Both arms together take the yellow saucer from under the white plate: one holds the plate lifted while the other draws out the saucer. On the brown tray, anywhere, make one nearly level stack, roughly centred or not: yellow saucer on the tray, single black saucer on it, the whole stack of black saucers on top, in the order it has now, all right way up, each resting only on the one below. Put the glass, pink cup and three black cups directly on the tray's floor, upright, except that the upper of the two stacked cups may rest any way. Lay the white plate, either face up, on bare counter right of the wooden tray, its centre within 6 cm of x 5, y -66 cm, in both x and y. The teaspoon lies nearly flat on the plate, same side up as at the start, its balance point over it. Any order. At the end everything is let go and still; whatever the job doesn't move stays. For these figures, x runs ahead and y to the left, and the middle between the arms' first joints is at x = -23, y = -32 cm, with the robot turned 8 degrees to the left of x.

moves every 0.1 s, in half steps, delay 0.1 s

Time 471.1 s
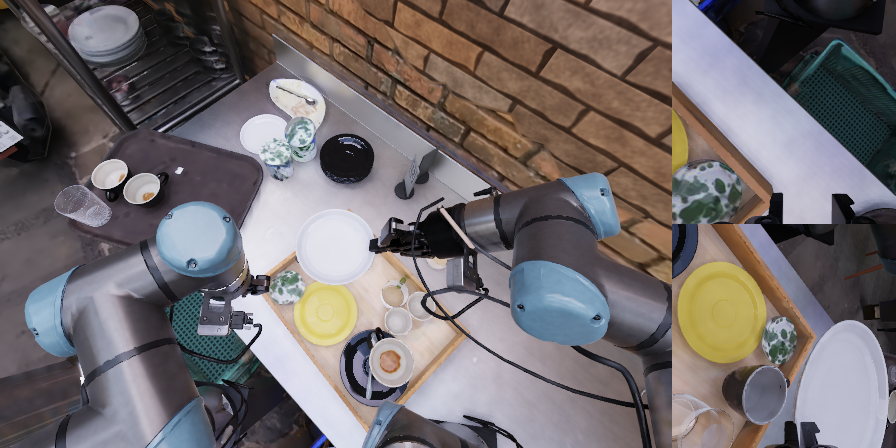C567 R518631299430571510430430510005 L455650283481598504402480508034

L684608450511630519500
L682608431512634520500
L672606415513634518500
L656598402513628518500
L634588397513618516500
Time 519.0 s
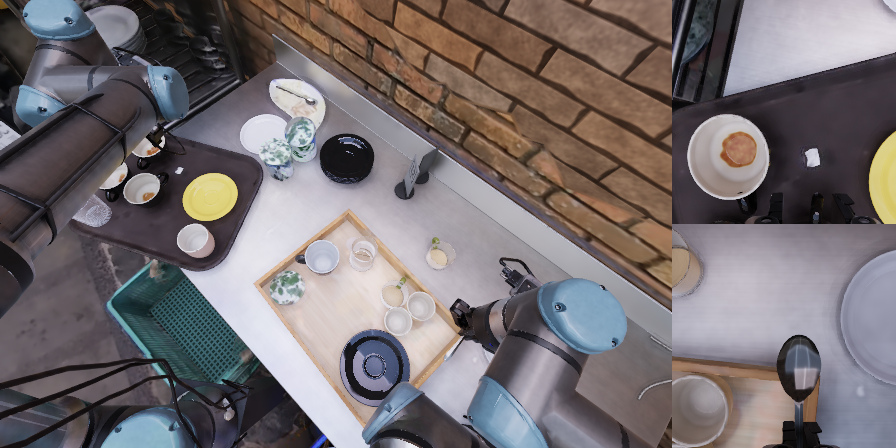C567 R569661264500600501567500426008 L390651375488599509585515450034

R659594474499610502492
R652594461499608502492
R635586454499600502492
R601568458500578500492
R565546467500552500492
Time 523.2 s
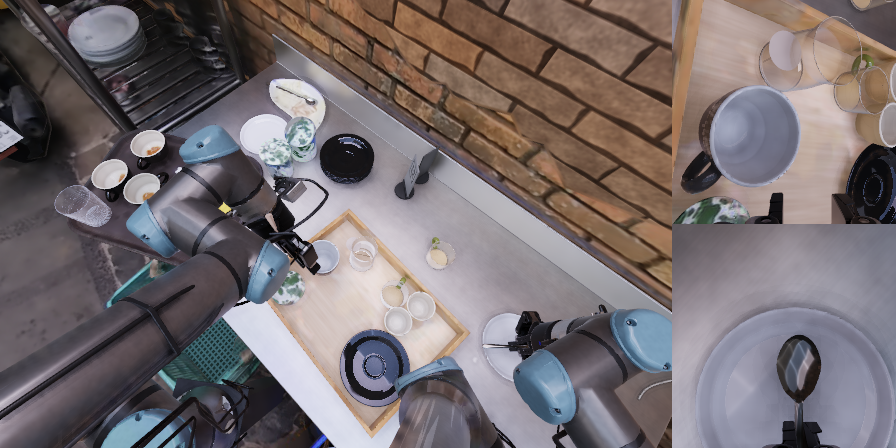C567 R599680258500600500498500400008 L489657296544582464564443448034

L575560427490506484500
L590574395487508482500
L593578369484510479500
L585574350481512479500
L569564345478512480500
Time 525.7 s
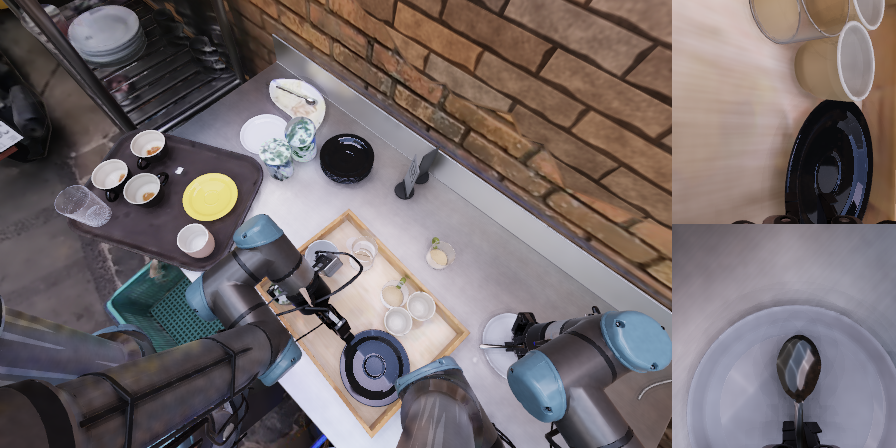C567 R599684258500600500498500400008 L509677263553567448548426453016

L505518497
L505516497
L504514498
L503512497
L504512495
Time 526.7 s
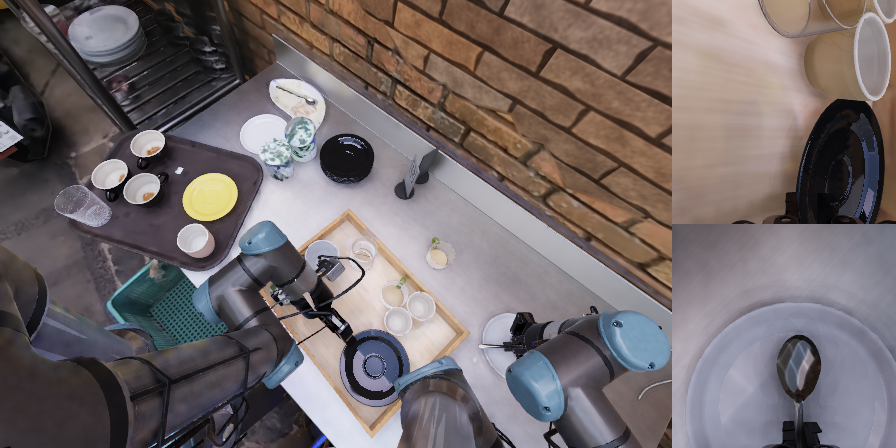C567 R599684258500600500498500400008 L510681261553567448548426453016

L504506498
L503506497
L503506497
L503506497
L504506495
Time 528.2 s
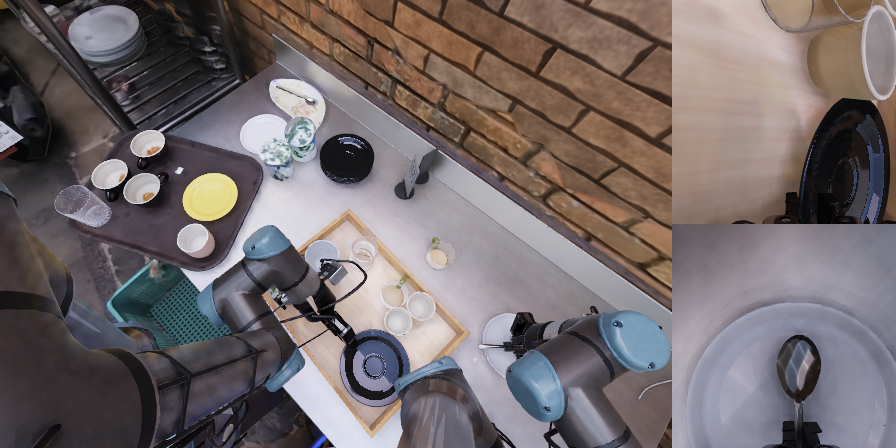C567 R599684258500600500498500400008 L512683260553567448548426453016

R500486500500500500512
R501464498500500500510
R501444498
R513414493
R525390484
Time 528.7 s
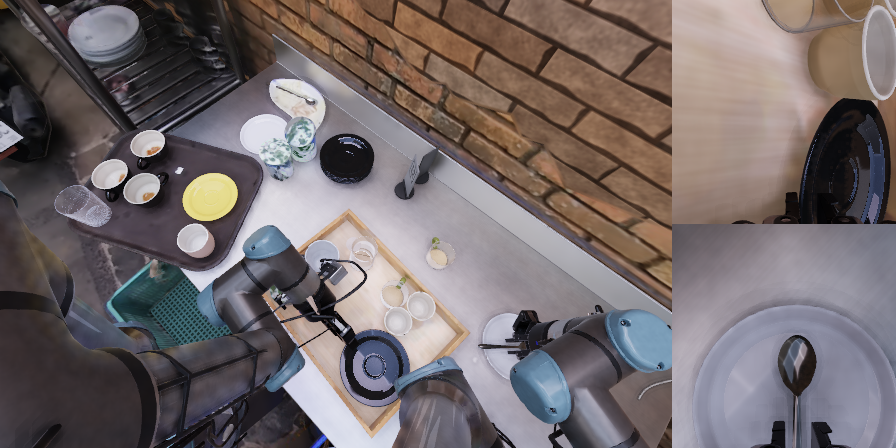C567 R599680258500600500499500400020 L511683260553567448548426453016

R543368476
R555352467
R545384472
R532418480
R518454487
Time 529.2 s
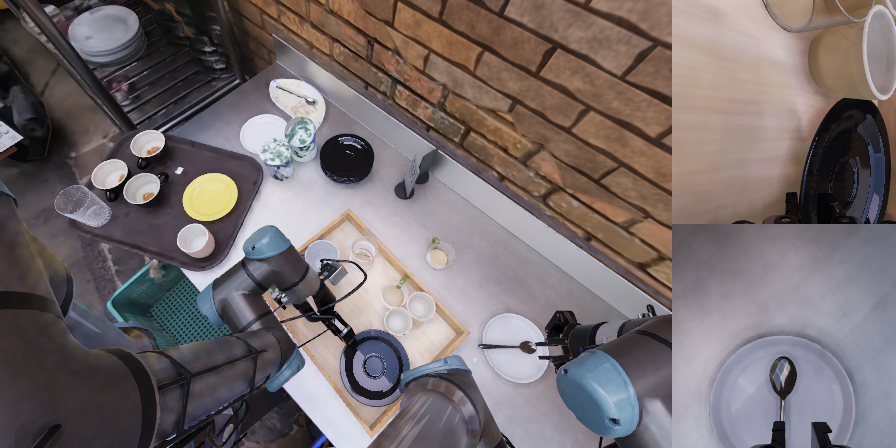C567 R605662255500600500499500400020 L511683260553567448548426453016

R509476492
R505490497
R501496498
hold
hold
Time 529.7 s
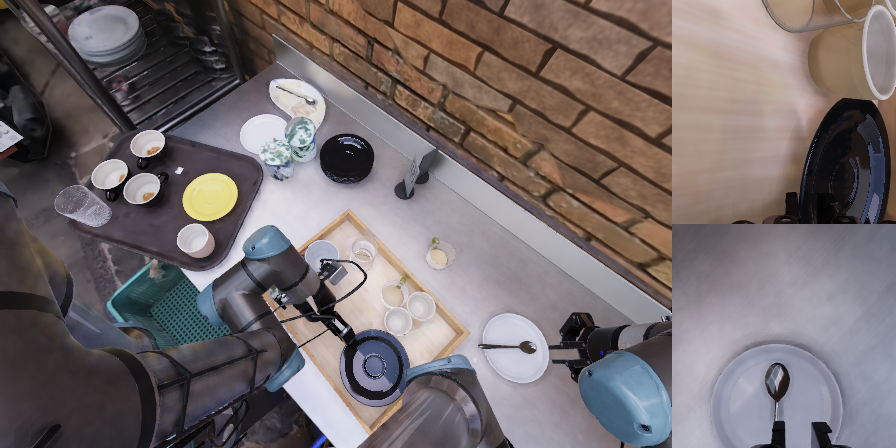C567 R607657254500600500499500400020 L511683260553567448548426453016

R499504502
R499504502
R499504502
R497504500
R497504500
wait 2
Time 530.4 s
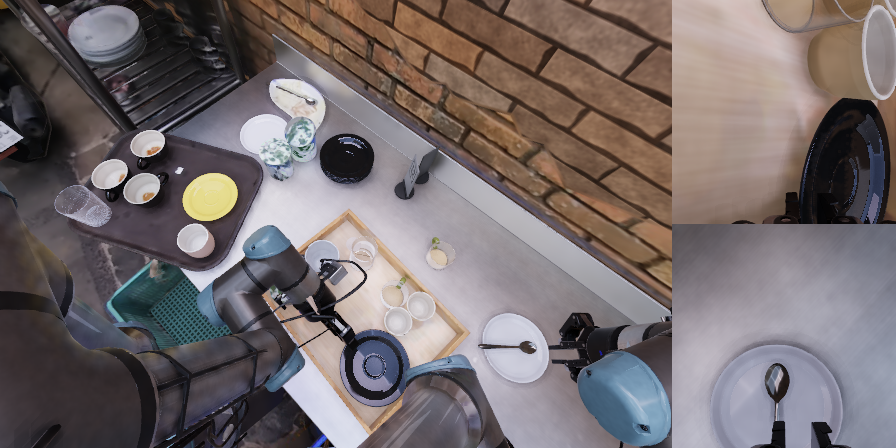C567 R607657254500600500498500400020 L511683260553567448548426453016

hold
hold
L502500501500500500485
L503498500500500500485
L503498500500500500485
L503496500
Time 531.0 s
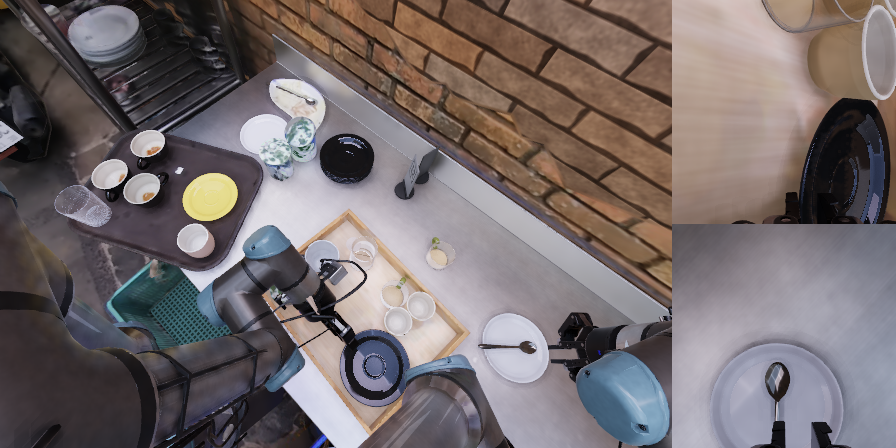C567 R606658254500600500498500400020 L512683260553567448548426453011

L501494498500500500493
L498494499500500500493
L496482499500500500494
L493472497
L493452497
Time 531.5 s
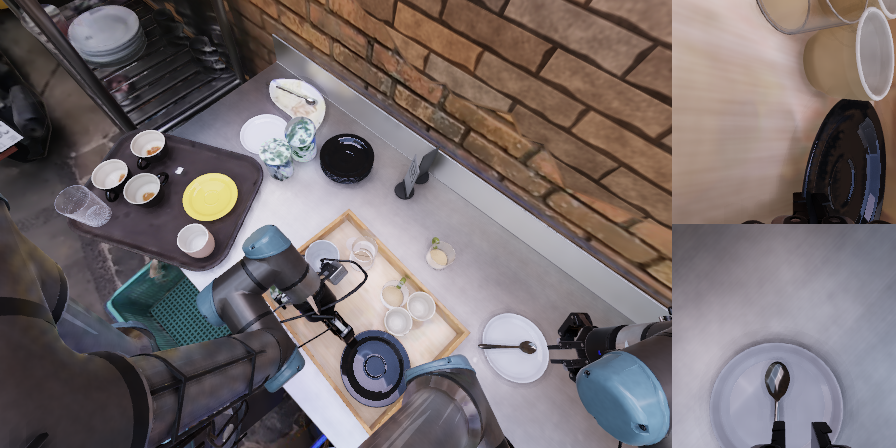C567 R606658254500600500499500400020 L512682260553567448548426453006

L494436498
L496422499495500496494
L497412500492500491495
L497410503483500483495
L496412505476500476496
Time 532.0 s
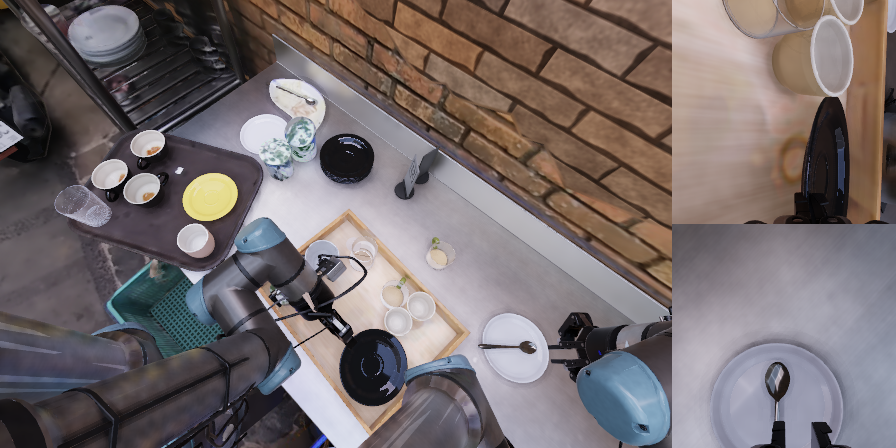C567 R606657254500600500499500400020 L511672260554565447547424454004

L498434506481500479496
L499456504484500485496
L499474504492500491496
L500486503495500496496
L499492502
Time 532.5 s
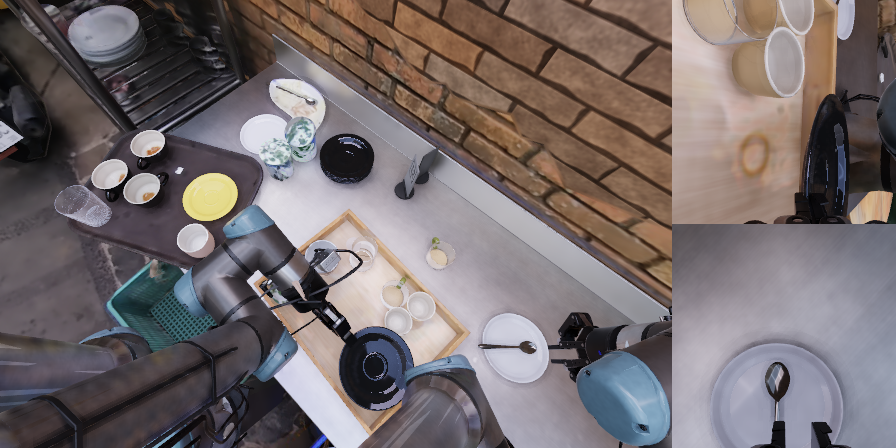C567 R606657254500600500499500400020 L510664260559555441539417461004

L500496500
hold
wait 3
L497496510500496500496
L483484537500486500496
L458464577501470498496
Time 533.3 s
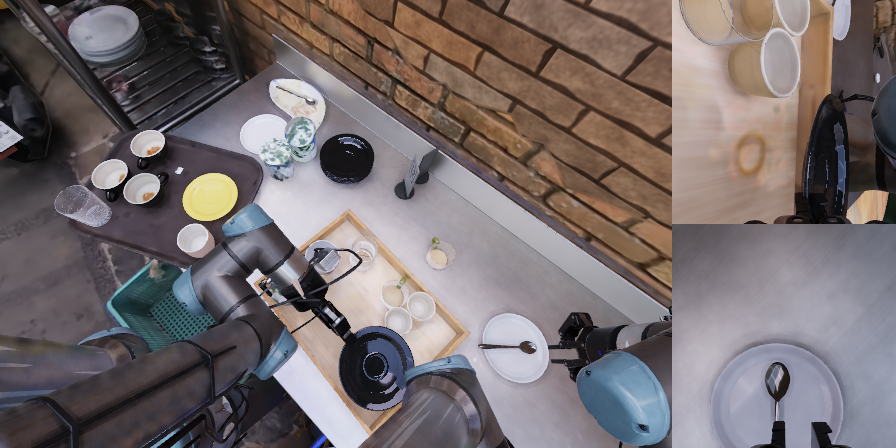C567 R606657254500600500499500400020 L510662260560554441539416462004

L427442619500452500496
L390420653500434500496
L353404672500420500496
L321390674500410500496
L350414631500430500496
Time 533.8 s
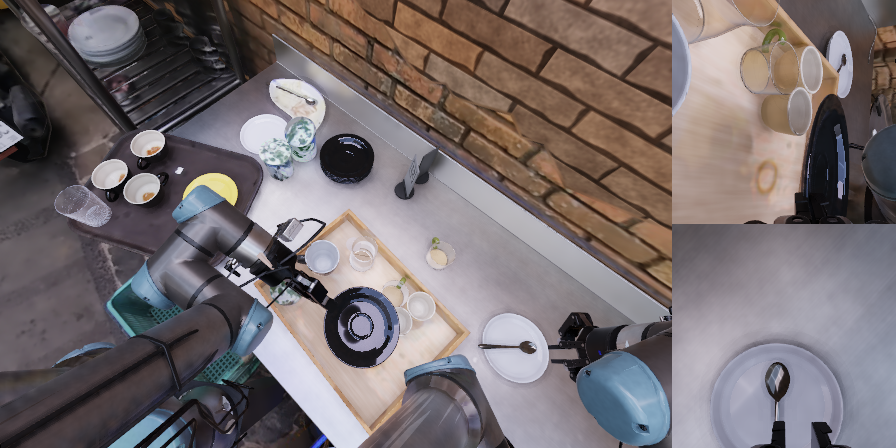C567 R606657254500600500499500400020 L498653279573554459547416473004

L335412616500428500496
L328412595500430500496
L321412582501430498496
L333418563501434498496
L365436543501448498496
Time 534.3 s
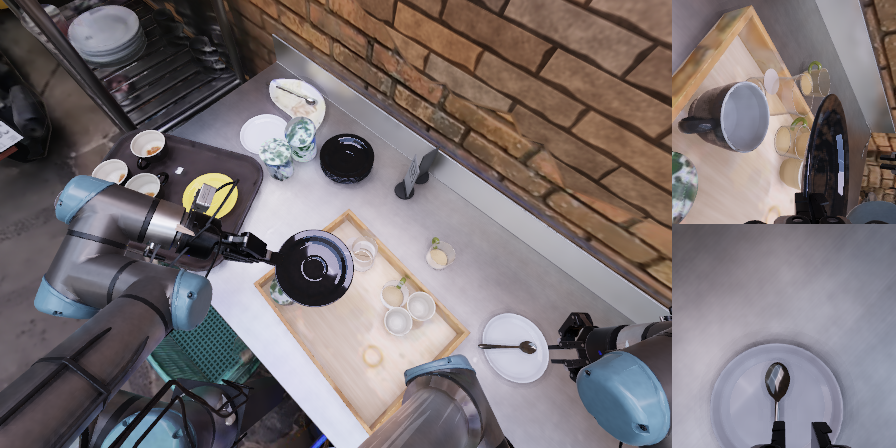C567 R606657254500600500498500400020 L473639297583554490554416493004

L410456525498464499496
L446474513498480499496
L472488506498490499496
L487494503
L494498501
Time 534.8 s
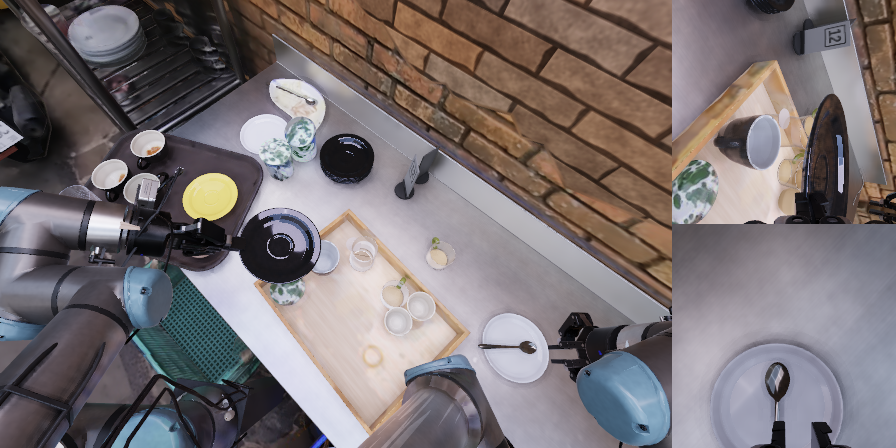C567 R606657254500600500498500400020 L460633301584554505554416503004

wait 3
L499502504
L494508513500496503496
L486516530500490503496
L474528548499484504496
L462538567499478504496
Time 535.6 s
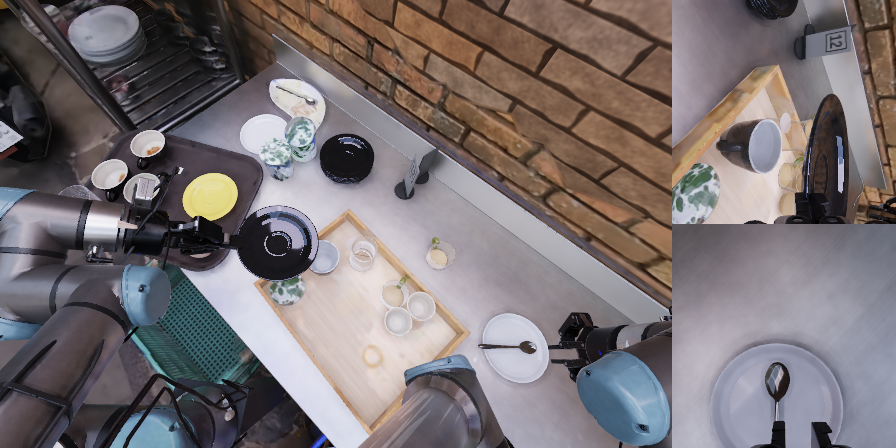C567 R606657254500600500498500400020 L458633302584554507554416504004

L449550582499470504496
L438562596498464506496
L425570606498460506496
L412580609498454506496
L401586610499450504496
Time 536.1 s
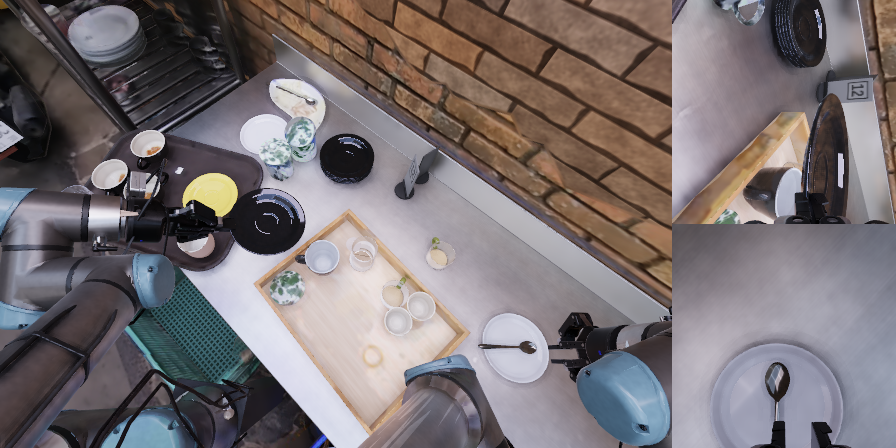C567 R606657254500600500498500400020 L450641315581556519554417513004

L391590610500448503496
L383592604500446503496
L378594594502444501496
L375594582501444498496
L375590572501444498496
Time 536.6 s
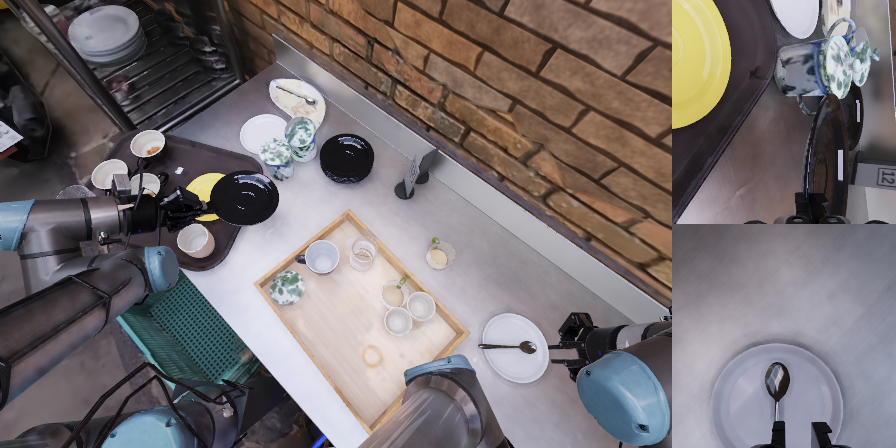C567 R606657254500600500498500400020 L434654331571557540550418528004

L378586559503446497496
L384580545504448495496
L393572534504452495496
L404564523504456495496
L419554514504464495496
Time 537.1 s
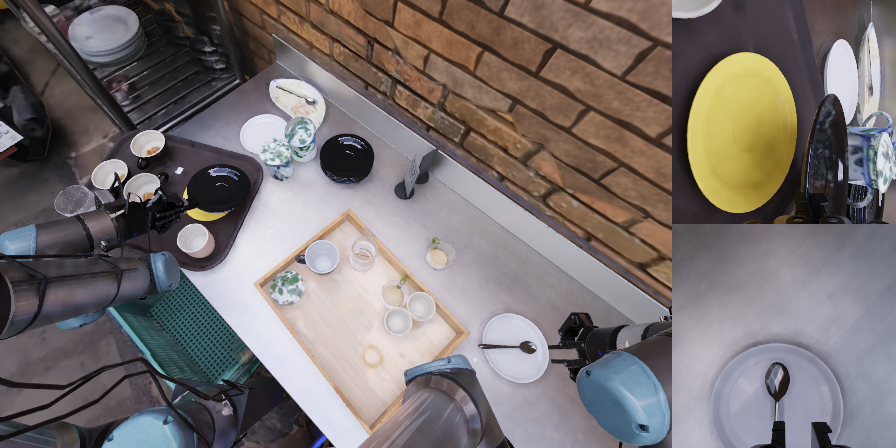C567 R606657254500600500498500400020 L416666340559555559539417539004

L434544508504470495496
L453532504503478497496
L469522500501486498496
L483512499501492498496
L491508498
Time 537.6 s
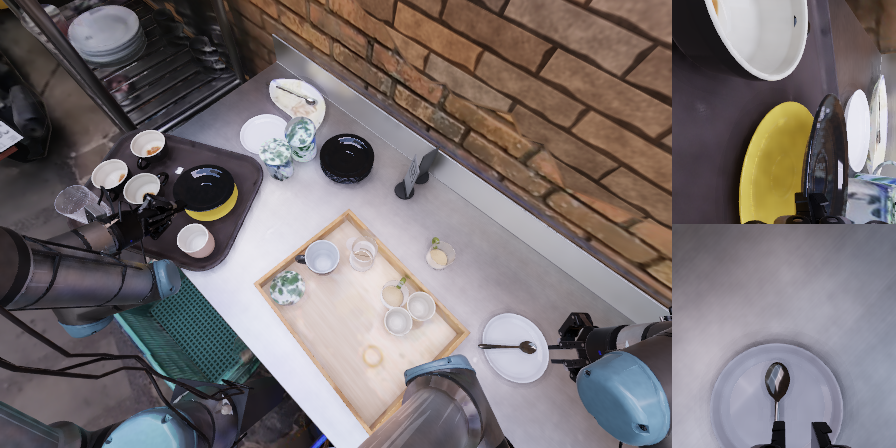C567 R606657254500600500498500400020 L407672342550553568532415542004

L496504499
L498504499
hold
hold
hold
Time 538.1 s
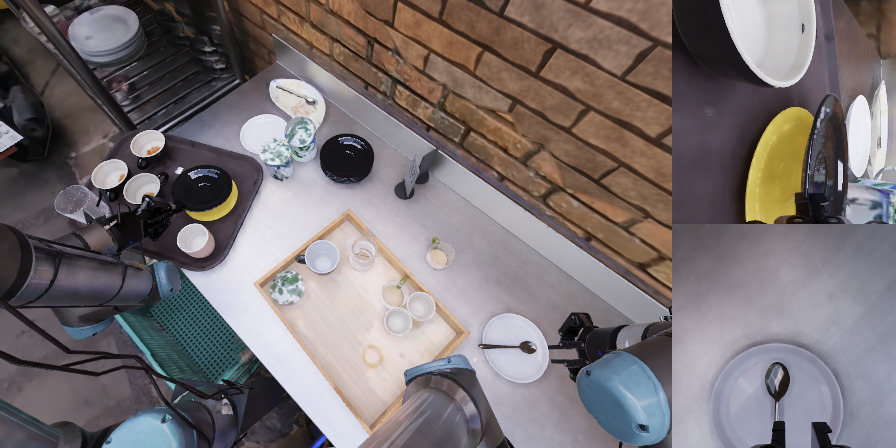C567 R606657254500600500498500400020 L406673342550553569531415543004

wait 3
L503506500
L503512500
L503516500
L503518500
L502518501
L502518501
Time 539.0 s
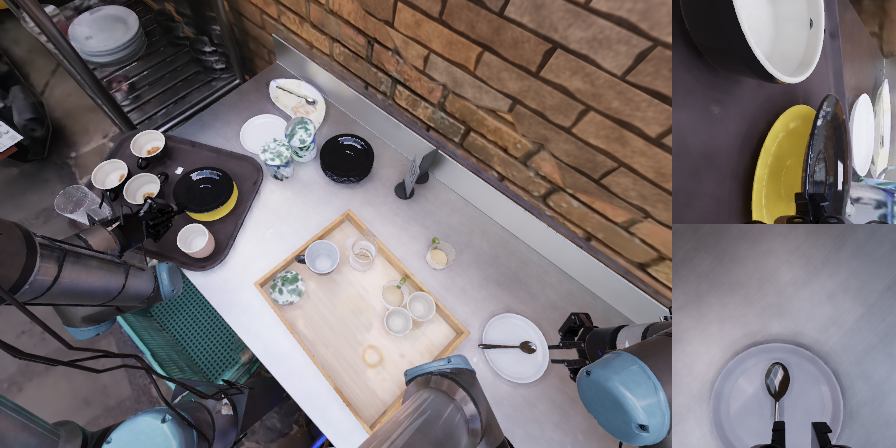C567 R606657254500600500498500400020 L406674342550553569531415543004

L502518501
L502516501
L502514501
L500512503
L500510503
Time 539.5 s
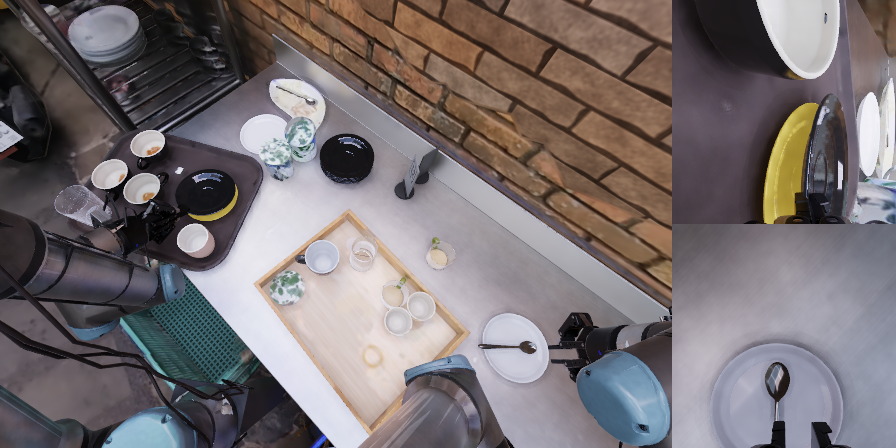C567 R606657254500600500498500400020 L407677341550553569531415543004

L500510503
L499510502
L499508502
L499508502
L499508502
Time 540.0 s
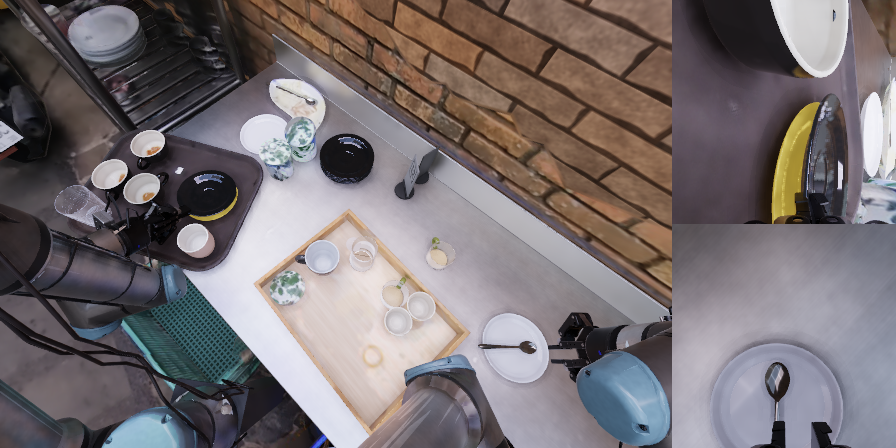C567 R606657254500600500498500400020 L407678341550553569531415543004

L500508500
L502508501
L502508501
L502510501
L500510503
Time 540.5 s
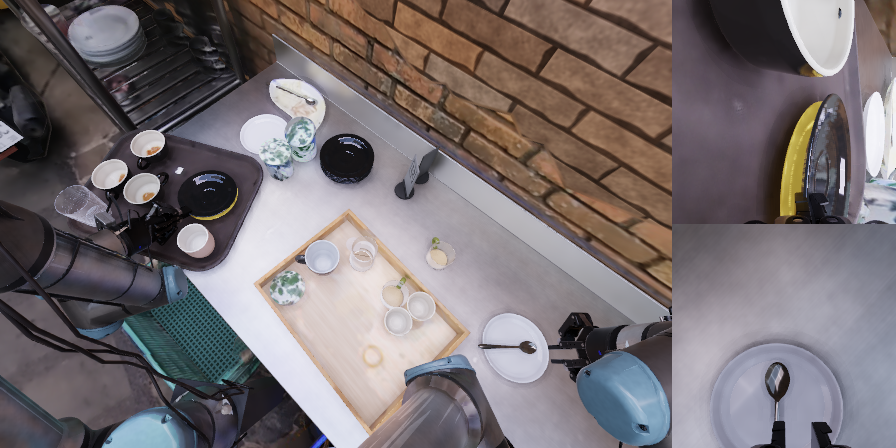C567 R606657254500600500498500400020 L407679341550553569531415543004

L499508502
L499506502
L499504502
hold
hold
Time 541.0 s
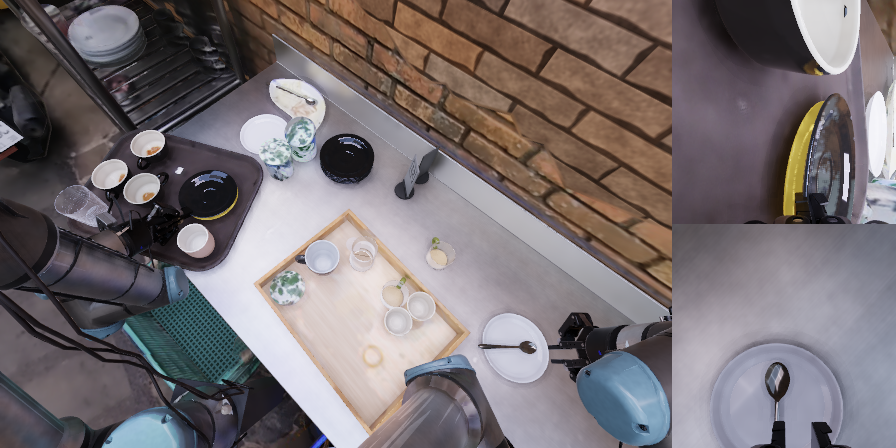C567 R606657254500600500498500400020 L407680341550553569531415543004

hold
L497500500499500502514
L498500499500500500510
L498498499500500500510
L497496497500500500510
L497494495
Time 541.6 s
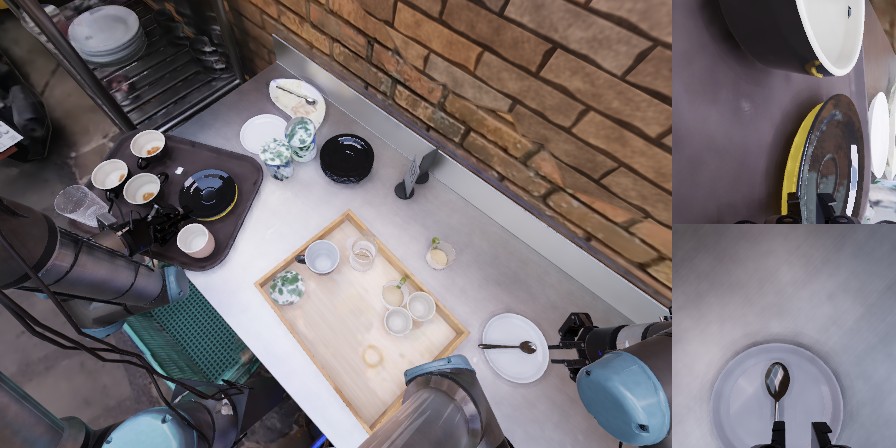C567 R606657254500600500498500400020 L407681342550553569531415543014

L495492491
L488478480
L481464472
L483432471
L484406475
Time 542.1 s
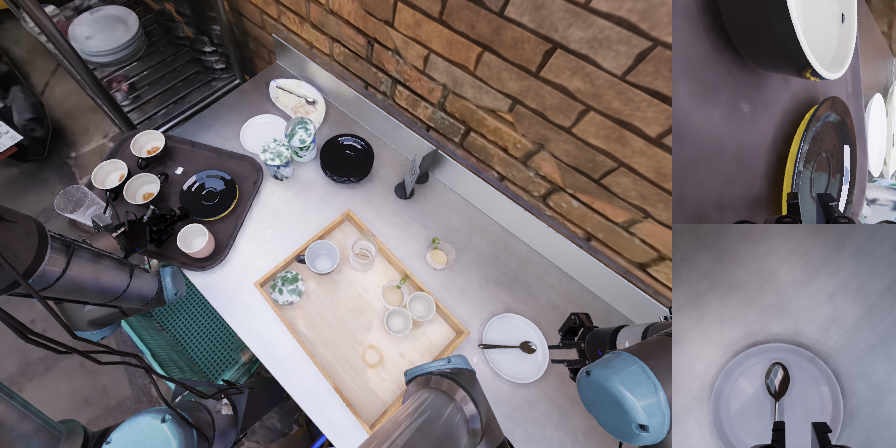C567 R606657254500600500498500400020 L405679340550553569531415543014

L511384486
L538372497
L563366507
L581366514
L590366519
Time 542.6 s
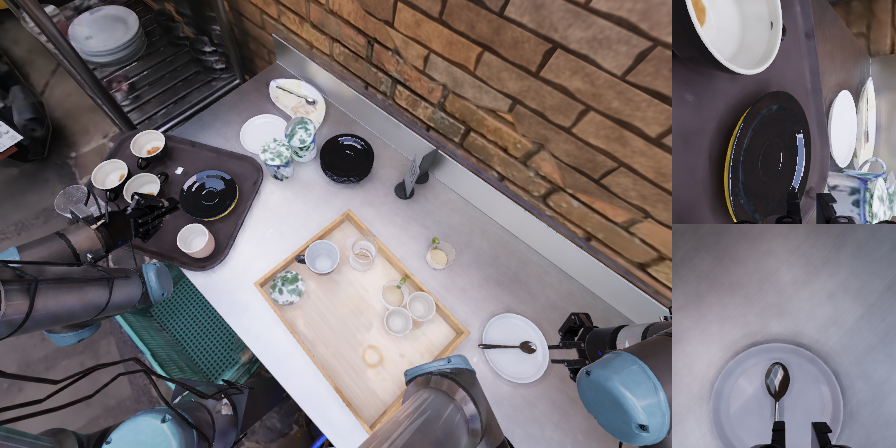C567 R606657254500600500498500400020 L408662338550553569531415543014

L595366520
L597366519
L599366521
L598366522
L598366522
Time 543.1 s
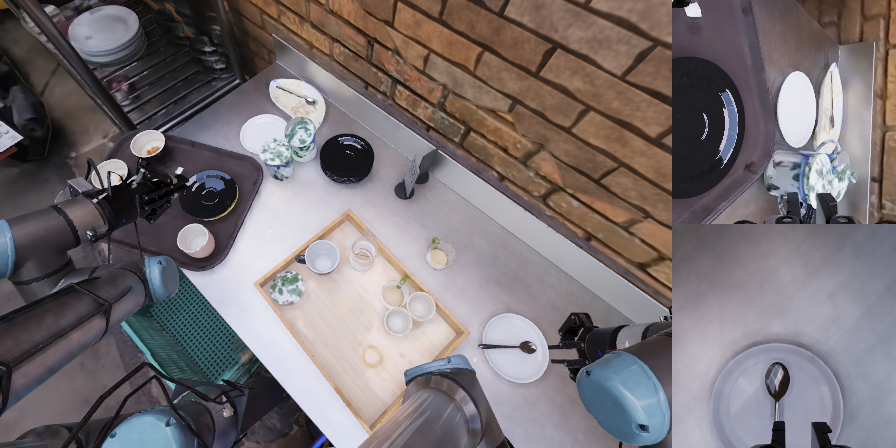C567 R606657254500600500498500400020 L422642342550553569531415543014

L574398516
L552428511
L530458504
L516478503
L507490501
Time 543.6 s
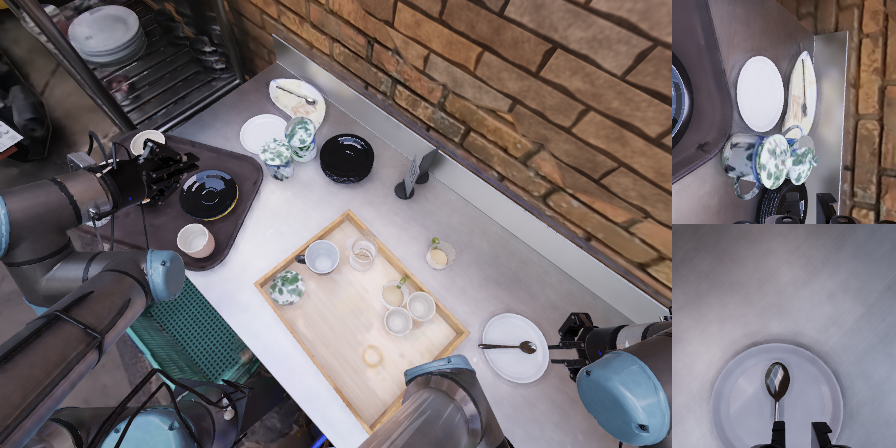C567 R606657254500600500498500400020 L432628344550553569531415543014

L504494501
hold
hold
hold
L511512512497502500500
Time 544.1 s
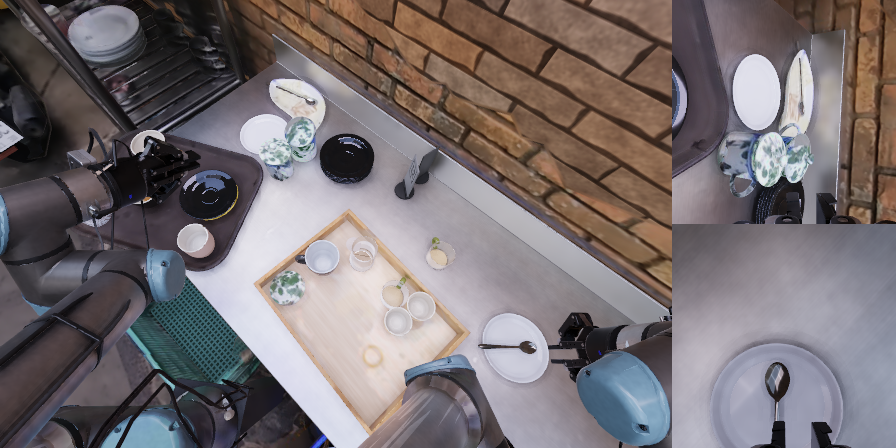C567 R606657254500600500498500400020 L433627344550553569531415543014

L549538545490504502500
L606580585481508508500
L677626622473512514500
L658612604477512512500
L711646608473514517500
L663614575480510515500
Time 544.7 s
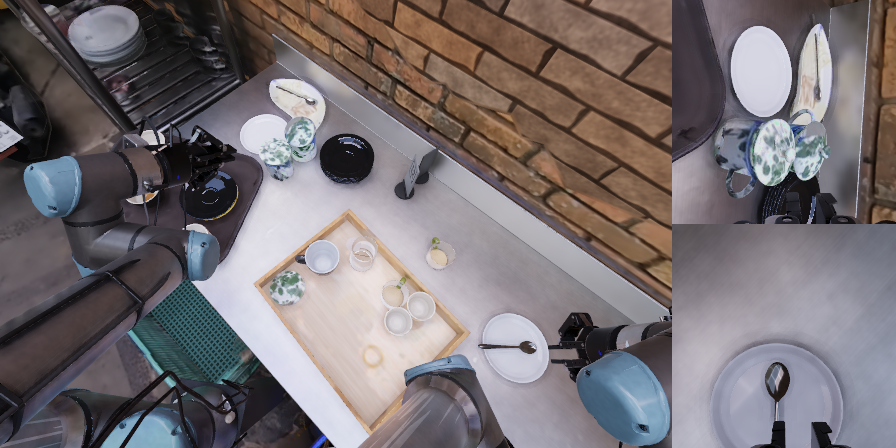C567 R606657254500600500498500400020 L449638357550561561536421549014

L708644573479512519500
L660612550485510516500
L697636543484512520500
L704642531485512521500
L663614521489510517500
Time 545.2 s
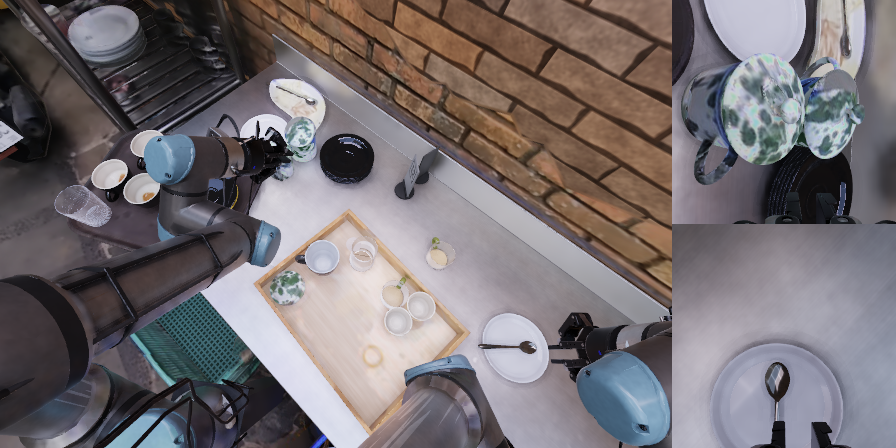C567 R606657254500600500498500400020 L477657367548571552546430554014

L636598510492508514500
L586564502495506509500
L551540500496504505500
L526522500
L513512500
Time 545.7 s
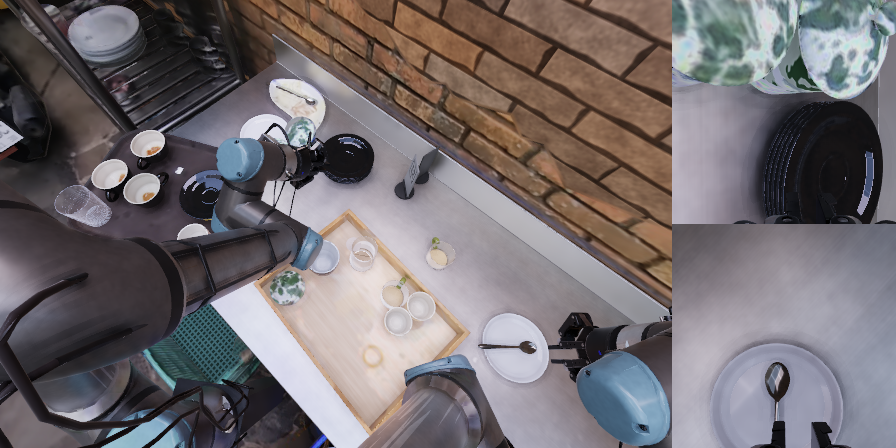C567 R606657254500600500498500400020 L496670369545576547553435555014

L506508499
L501506498
L500506500
hold
hold
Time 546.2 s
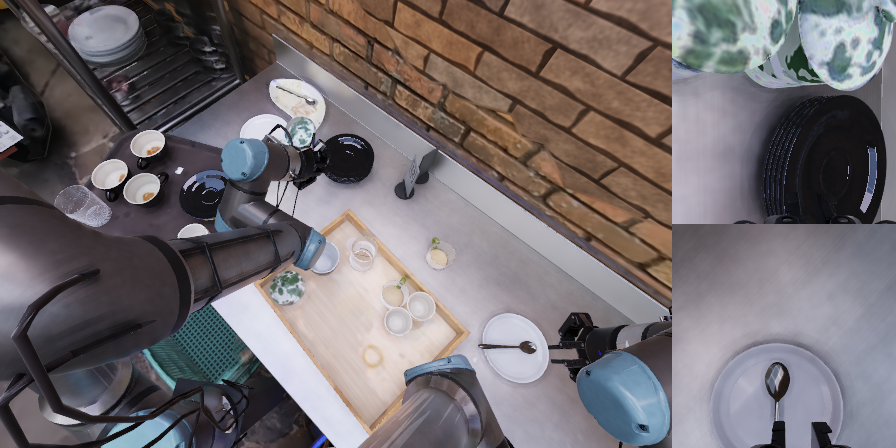C567 R606657254500600500498500400020 L497671369545577546553436555014

hold
hold
hold
hold
L500508503500500500538
L503520505500500500538
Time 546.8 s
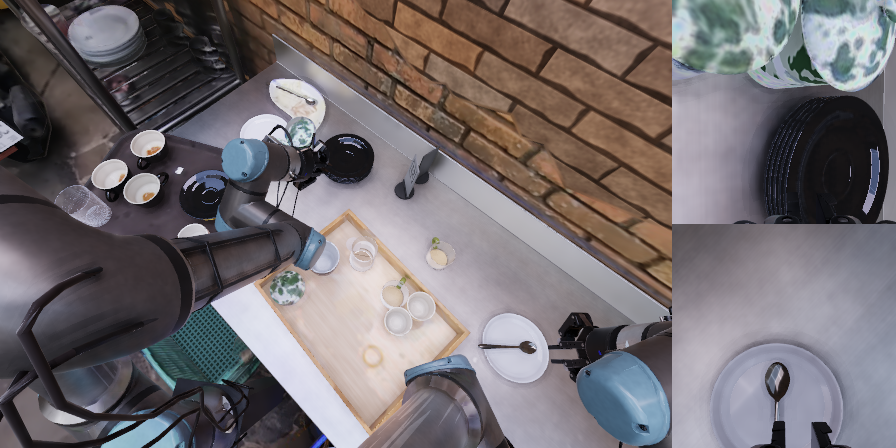C567 R606657254500600500498500400020 L497671369545577546553436555014

L505530507500500500538
L507538508500500500538
L508542509500500500524
L508544509500500500508
L510546510
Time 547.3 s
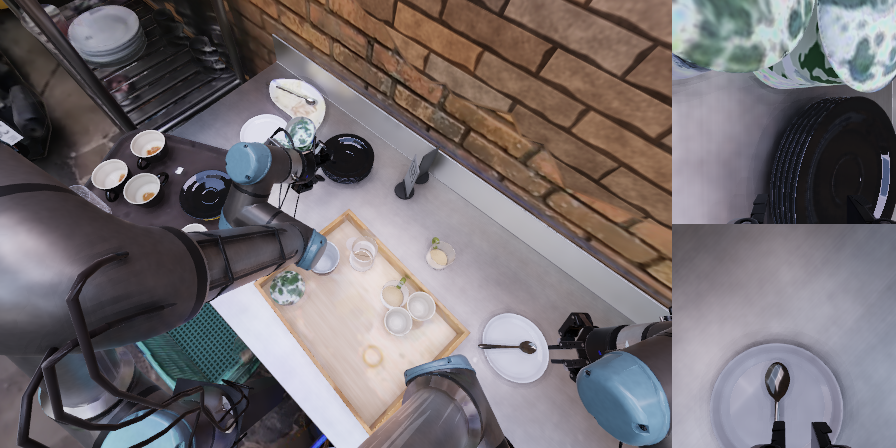C567 R606657254500600500498500400020 L497676370545577546553436555052

L511546512
L512542510
L517532517
L524520522
L524512522
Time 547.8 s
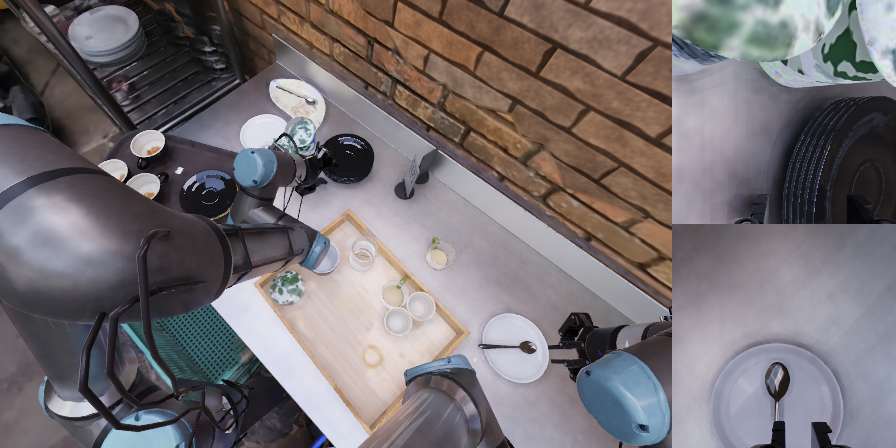C567 R606657254500600500498500400020 L499682372545577546553436555052

L527506527
L529504528
L526502526
L529502528
L530502529
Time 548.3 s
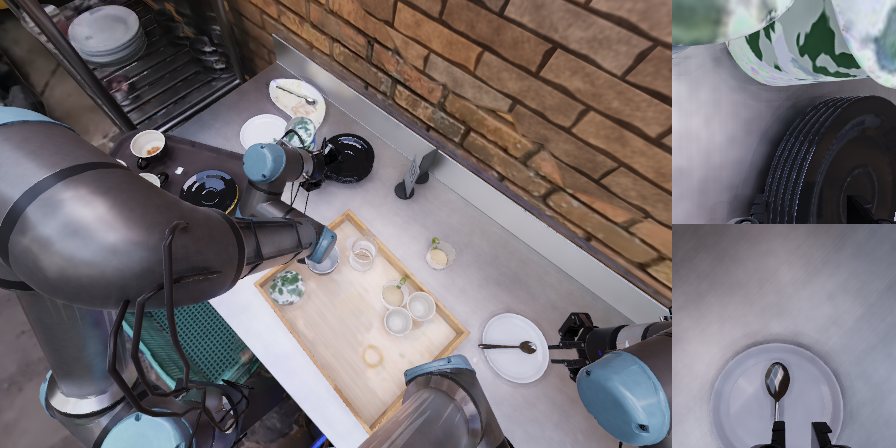C567 R606657254500600500498500400020 L503683376545577546553436555052

L528502525
L529500528
L530500529
L527500527
L527500527
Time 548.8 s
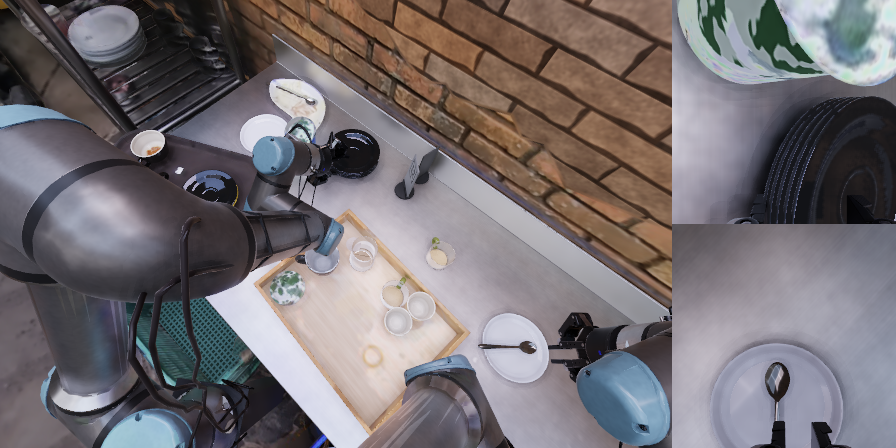C567 R606657254500600500498500400020 L507683380545577546553436555052

L528500525
L527500524
L522502520
L521502519
L519502518
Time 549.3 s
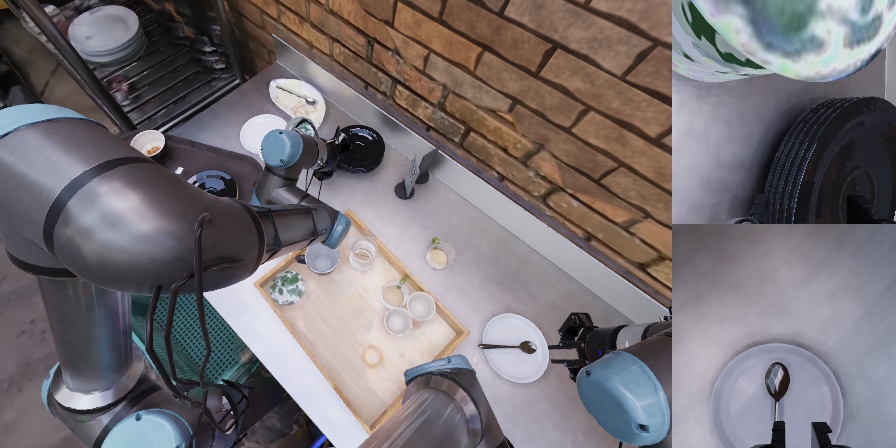C567 R606657254500600500498500400020 L510683384545577546553436555052

L519502518
L517500517
L517500514
L512490510504500498500
L509482508508500493500
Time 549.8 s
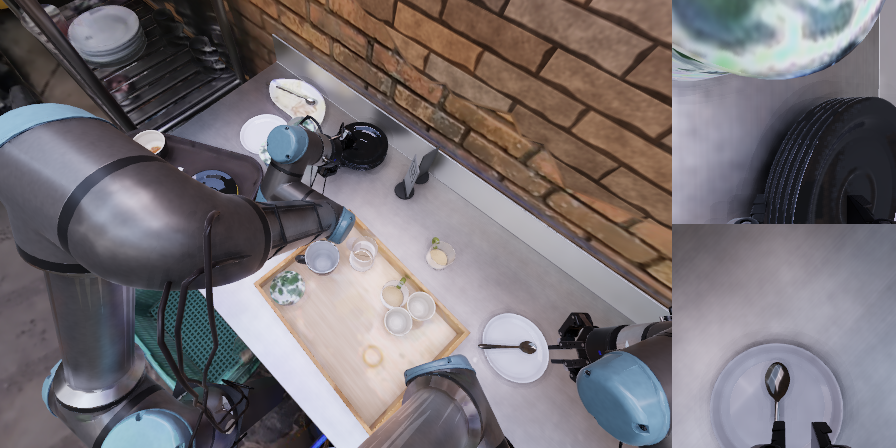C567 R606657254500600500498500400020 L513683386545577546553436555052

L508468506512500489500
L506458505517500485500
L504466501513500487500
L503476500510498490500
L501484498505498494500
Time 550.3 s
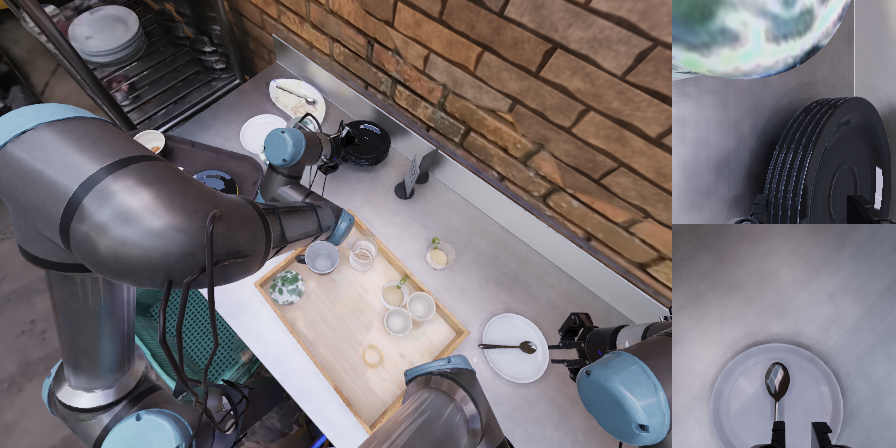C567 R606657254500600500498500400020 L514679387549572550550430551052

L501492498
L501494498
L501496498
hold
hold
